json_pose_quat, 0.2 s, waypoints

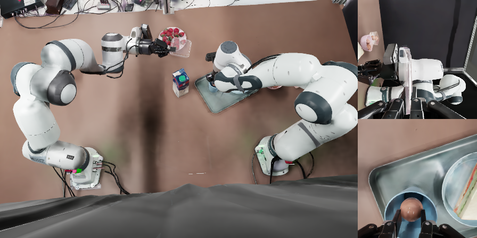R 386 -236 117, 0 0 -100, 12 -99 0, 32. L 470 -2 333, -24 -96 10, 3 9 100, 9. Camera -143 3 1304, 26 -1 -97, -6 -100 -1
{"right": {"position": [0.386, -0.236, 0.117], "rotation": [0.001, -0.998, -0.060, 0.002], "gripper": 0.032}, "left": {"position": [0.470, -0.002, 0.333], "rotation": [0.735, 0.666, -0.081, -0.094], "gripper": 0.009}}

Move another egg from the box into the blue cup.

{"right": {"position": [0.386, -0.236, 0.102], "rotation": [0.001, -0.998, -0.058, 0.001], "gripper": 0.000}, "left": {"position": [0.470, -0.002, 0.332], "rotation": [0.738, 0.663, -0.080, -0.094], "gripper": 0.000}}
